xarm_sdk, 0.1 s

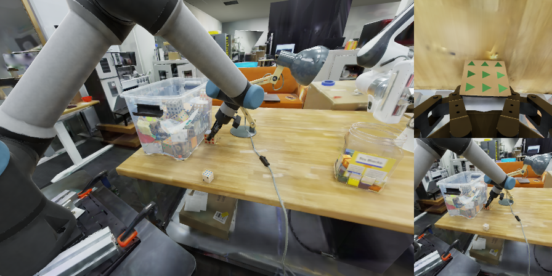R 660 -9 37, -17 50 -85, -95 -32 0, 46. Camera 69 -416 420, 71 52 -48, 56 -82 -6
arm.set_servo_cartesian([659.6, -9.4, 36.7, -179.9, 32.2, -71.0])
arm.set_gripper_position(460)

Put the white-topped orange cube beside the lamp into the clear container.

arm.set_servo_cartesian([661.2, -10.7, 40.2, -179.9, 32.2, -71.0])
arm.set_gripper_position(61)
